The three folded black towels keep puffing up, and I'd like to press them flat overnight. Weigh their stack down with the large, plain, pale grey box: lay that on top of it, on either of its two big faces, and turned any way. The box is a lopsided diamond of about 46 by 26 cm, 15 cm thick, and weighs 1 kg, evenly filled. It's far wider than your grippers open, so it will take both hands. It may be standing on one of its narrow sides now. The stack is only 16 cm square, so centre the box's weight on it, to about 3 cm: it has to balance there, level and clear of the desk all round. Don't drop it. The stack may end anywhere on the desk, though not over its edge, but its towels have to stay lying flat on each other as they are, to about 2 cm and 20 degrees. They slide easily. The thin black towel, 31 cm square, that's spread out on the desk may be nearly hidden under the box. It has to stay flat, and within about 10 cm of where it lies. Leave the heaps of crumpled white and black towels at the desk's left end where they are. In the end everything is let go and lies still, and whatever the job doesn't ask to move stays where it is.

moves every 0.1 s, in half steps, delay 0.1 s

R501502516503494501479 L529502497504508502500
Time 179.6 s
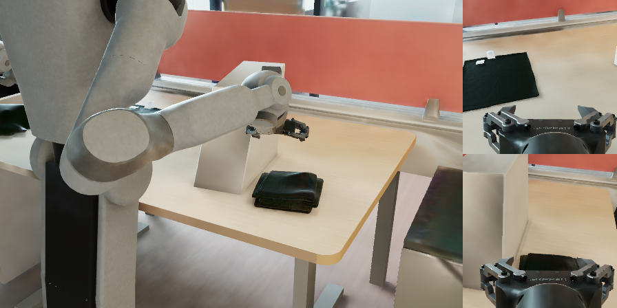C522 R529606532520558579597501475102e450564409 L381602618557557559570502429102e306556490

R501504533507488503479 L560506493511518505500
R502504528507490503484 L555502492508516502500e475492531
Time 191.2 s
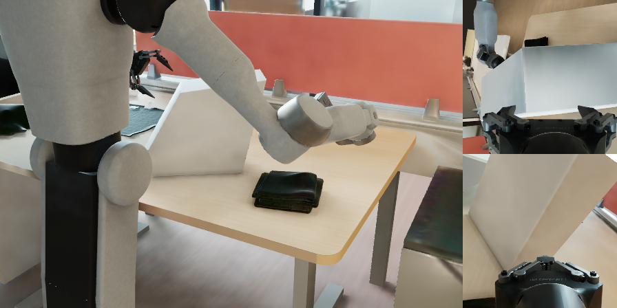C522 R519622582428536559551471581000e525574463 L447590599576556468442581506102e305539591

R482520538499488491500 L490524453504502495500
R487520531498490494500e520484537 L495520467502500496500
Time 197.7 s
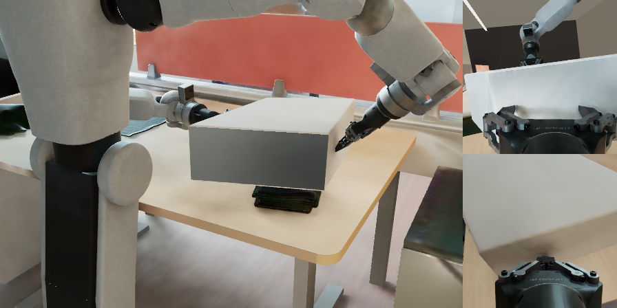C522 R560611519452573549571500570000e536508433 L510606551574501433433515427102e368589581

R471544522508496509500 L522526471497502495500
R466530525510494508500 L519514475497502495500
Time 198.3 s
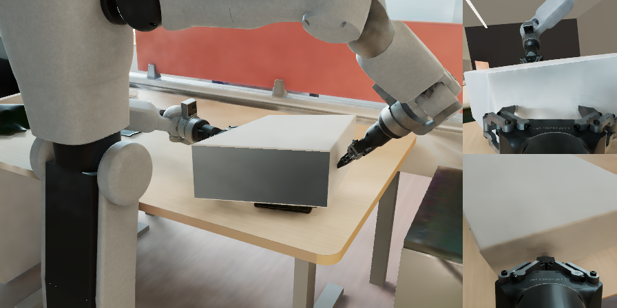C522 R561619518452573549571500570000e537515434 L511616550574501433433514427102e371590580

R493498507 L499492498
R499498506503498501500 L498490501
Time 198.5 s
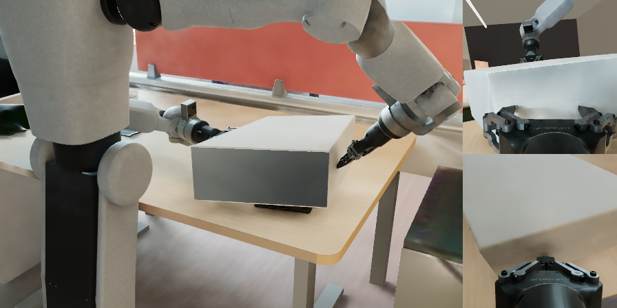C522 R560620518451572548571501570000e537515434 L510617550574502432433514427102e370589581

R503498505 L499490503501500497500
R506498501502500499500 L499492506
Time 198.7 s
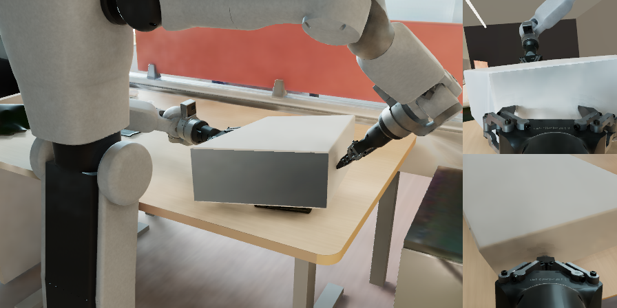C522 R561619518451572549571500571000e537515434 L510617550574502432433514427102e370589581

R507498500 L497496507
R508500497499502498500 L496498508500498500500
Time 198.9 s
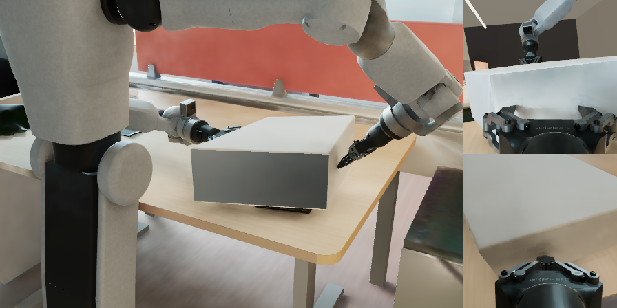C522 R561619518451572549571500571000e537515434 L510616550573501432433515427102e370589581

R509500496 L497502509e493492514
R505500497 L499500506e497492514
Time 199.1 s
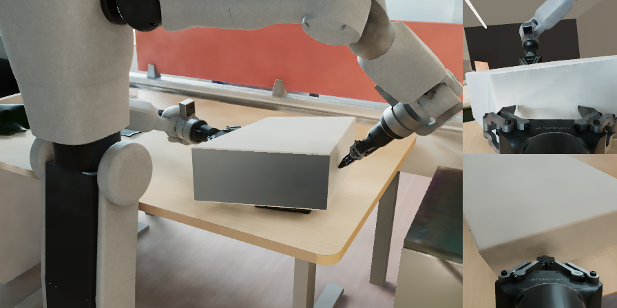C522 R562619518452573549571500570000e537515434 L509617551574501433434514427102e369589582

hold
hold
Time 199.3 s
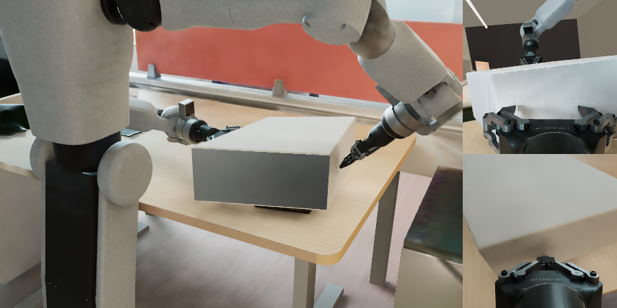C522 R562619518452573549571500570000e537515434 L509617551574502433433514427102e369588583

L502498503
L502498503
hold
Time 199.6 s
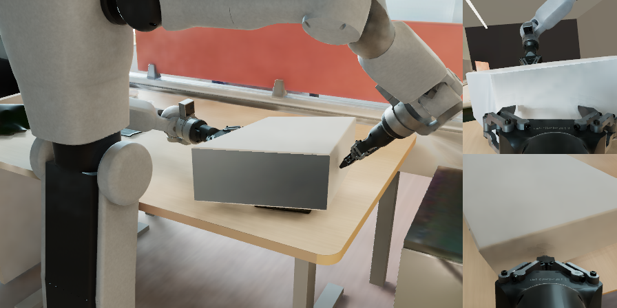C522 R562619517452573549571500570000e537515434 L509616551574502433433514427102e369588583

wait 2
R514484488 L482494517
R529470478 L463490532
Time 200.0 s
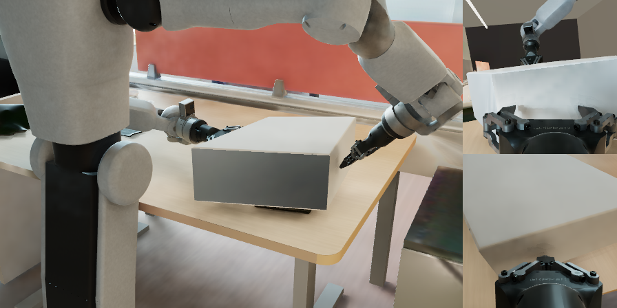C522 R562619516451572549571501570000e537515434 L508616552574501433433514427102e368587584

R541460475501500497540 L457488541
R540462478502502499540 L463484532
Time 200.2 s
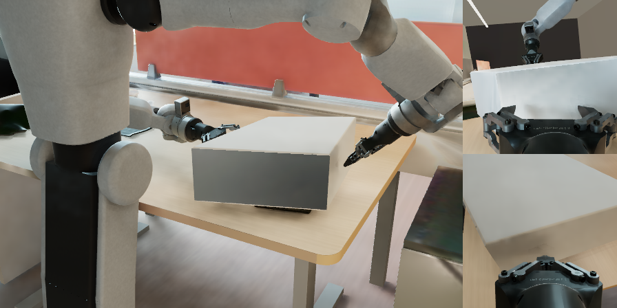C522 R566615514451573548571501570006e537514433 L504616557574502433433514427102e365586585

R534470482502502499540 L471486524
R525478488502500499540 L477490520
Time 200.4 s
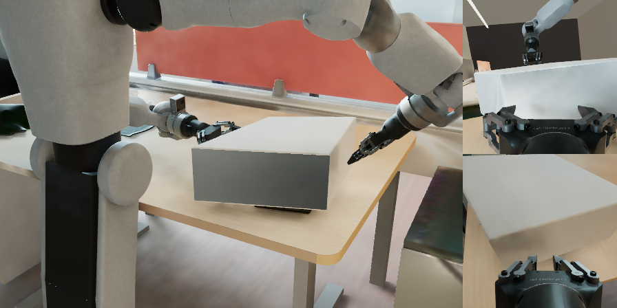C522 R569612511452573549571501570038e537514433 L501615560574502433433514427102e362586586

R519480492500500500540 L481492515
R518482495502500499540 L483490511
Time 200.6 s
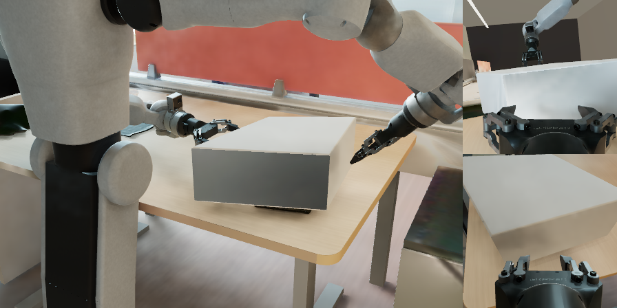C522 R571610510452573548571501570065e537514433 L499614561574502433433514427102e360585587

R514488496502500499536 L485492510
R509490496502500499523 L488494508
